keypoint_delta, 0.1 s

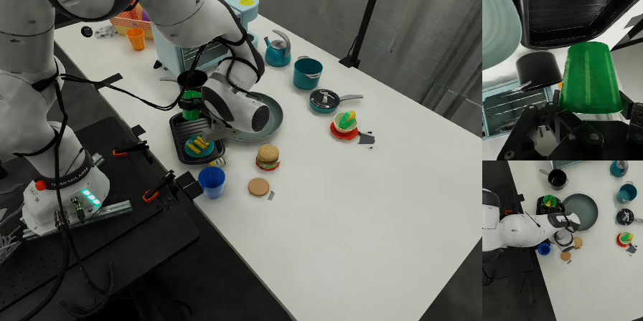R -162 661 783, -63 38 68, -78 -29 -56, 78. Camera 791, 0 78 62, 100 0 0

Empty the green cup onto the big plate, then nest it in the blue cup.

R507480506497503483553508553
